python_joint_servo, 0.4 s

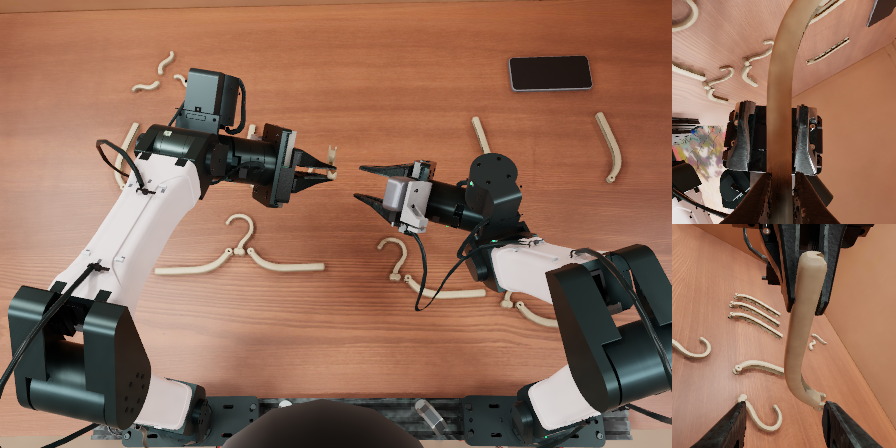R joints 17 98 31 54 -53 -41, 324 -11 171, 33 93 -14, 83 -22 51, 39. L joints -12 93 70 -41 54 -85, 323 45 213, 7 -85 -52, 86 -21 47, 11. Camera 13 11 930, 31 3 -95, 0 -100 -3
right.servo_j([0.303, 1.712, 0.548, 0.938, -0.922, -0.724])
right.gripper.move(0.039)
left.servo_j([-0.213, 1.630, 1.213, -0.721, 0.949, -1.492])
left.gripper.move(0.011)

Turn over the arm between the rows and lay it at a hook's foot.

right.servo_j([0.334, 1.736, 0.570, 0.962, -0.885, -0.694])
right.gripper.move(0.040)
left.gripper.move(0.000)
